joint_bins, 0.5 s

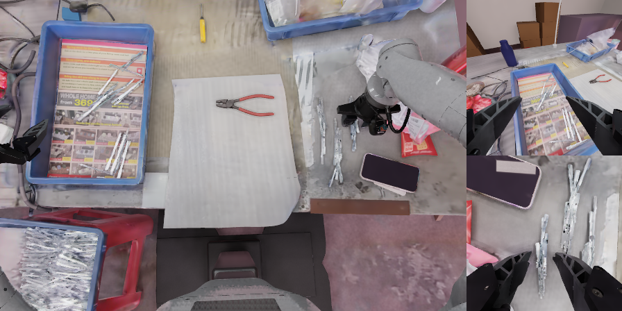R joints -22 -43 -16 -65 -53 -58 26, 408 -331 23, -14 1 -99, 1 100 1, 43. L joints 106 -70 -139 -113 9 37 -75, 361 410 247, 77 -30 -57, -36 -93 -1, 79. Camera 147 1 866, 21 0 -98, -2 -100 0

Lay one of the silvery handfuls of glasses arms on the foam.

131 122 115 135 127 134 118 0 128 128 128 128 128 128 128 255
